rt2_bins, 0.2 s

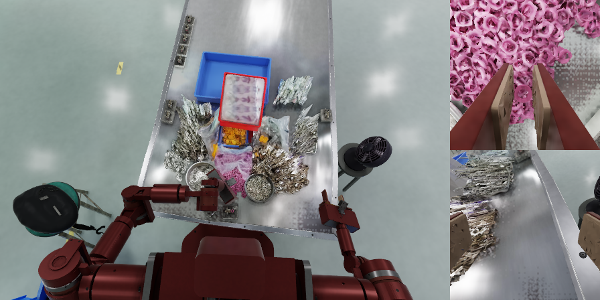R 330 -424 81, 91 -2 -41, -16 -93 -32, 74. L 352 12 39, 18 -22 -96, -81 -59 -2, 11. Camera 79 4 1167, 37 3 -93, 5 -100 -1

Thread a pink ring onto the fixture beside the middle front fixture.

0 128 128 128 128 128 128 0 118 133 134 129 129 123 255
